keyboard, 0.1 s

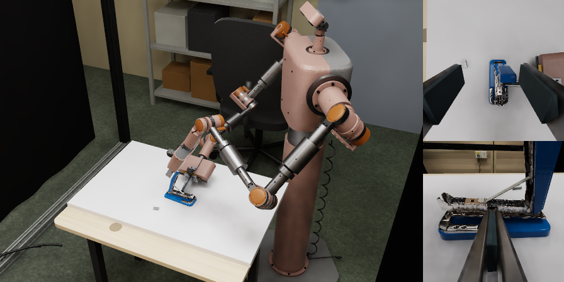R -115 1269 1490, -43 34 -84, -89 -1 45, 0. L -152 1128 1448, -40 88 26, 44 -6 90, 57. Camera 1294, 0 56 83, 100 0 0

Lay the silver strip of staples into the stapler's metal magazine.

L> d1 w1 x1
